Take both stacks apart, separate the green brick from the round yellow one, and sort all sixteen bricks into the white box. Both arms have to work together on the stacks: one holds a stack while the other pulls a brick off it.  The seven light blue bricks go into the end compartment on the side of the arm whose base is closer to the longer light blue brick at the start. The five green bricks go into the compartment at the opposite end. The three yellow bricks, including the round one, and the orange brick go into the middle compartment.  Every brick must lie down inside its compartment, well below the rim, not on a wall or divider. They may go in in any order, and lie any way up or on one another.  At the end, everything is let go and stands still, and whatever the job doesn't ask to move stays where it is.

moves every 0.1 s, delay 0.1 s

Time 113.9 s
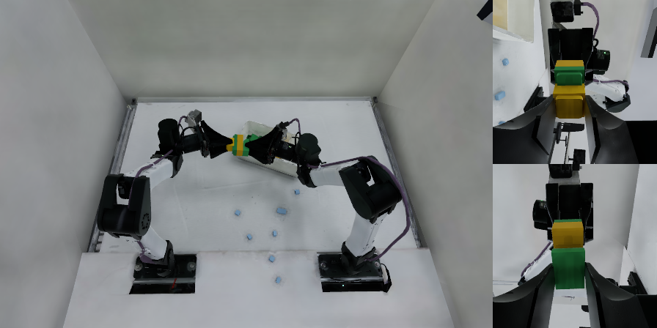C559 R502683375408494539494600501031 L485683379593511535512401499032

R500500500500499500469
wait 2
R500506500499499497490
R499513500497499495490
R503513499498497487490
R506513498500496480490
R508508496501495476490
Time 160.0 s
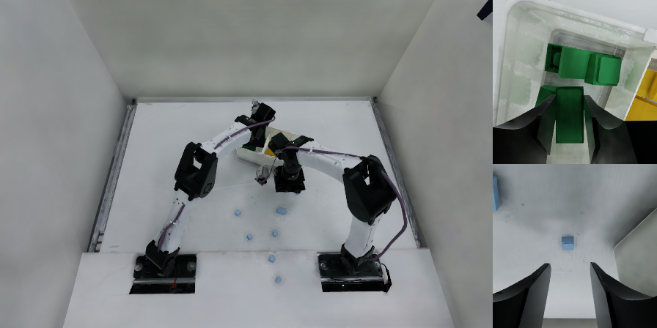C559 R546725361494600500484499599043 L505726413498581558599512488031

R507501498 L495492504502498499490
R507501498 L497492503502498499490
R507501498 L499492502
R506501498 L501492501
R506500499 L501493501
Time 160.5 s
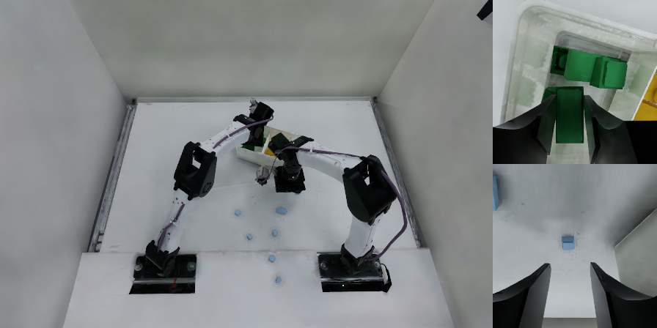C559 R547726361495600500484499599043 L503726414497581558599511489031

R504499500 L501492501
R503498500 L501492501
R502499500 L501492501
R502499500 L501492501
R502499500 L501492501
R502499500 L501492501
R502499500 L501493501
R502499500 L501493501
R502499499 L501493501
R502499500 L501493501
R501498500 L501493501
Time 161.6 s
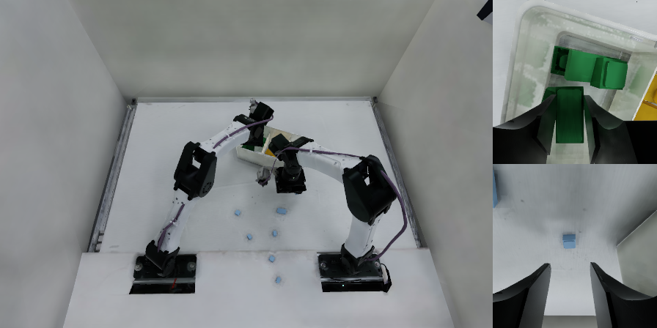C559 R548726361496600500484500599043 L503726414497581559599511490031

R500498500 L501493501
R500498500 L501494501
R500498500 L501496500
R500498500
R500498500 L501502500
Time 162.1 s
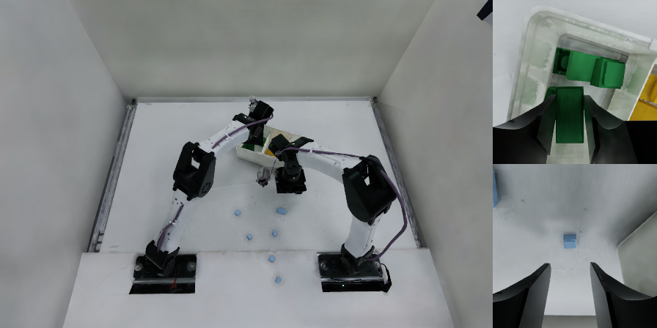C559 R548726361497600500484500599043 L503723414497580560599511490031

R500498501 L501503499
R500498501 L501503499
R500498500 L501503499
R500498500 L501503499
R500498500 L501503499
R500498501 L501503499
R500498500 L500503499
R500498500 L500503499
R499506504502496501500 L498504497499500501514
R497515508503492502500 L496506494497501502514
R498522507502493502500 L494485491497501502513
R497525506502494501500 L492464487496501503500
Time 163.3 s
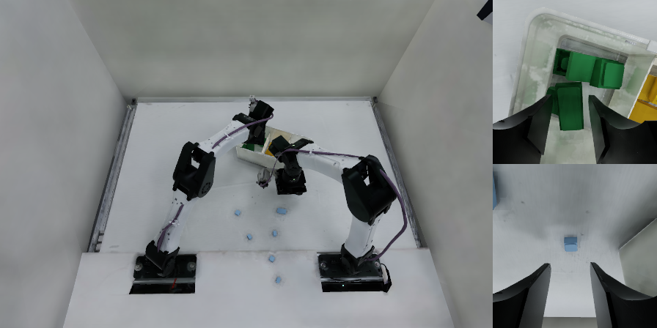C559 R548728360497600500482499598043 L503723414497580560599511490043

R498523503500499500500 L483448484495504502500
R500523499499502499500 L476437483495507501500
R501517499498503499500 L457444470493507503500
R500512500 L443454462490507504500
R499507501 L434461455489506505500
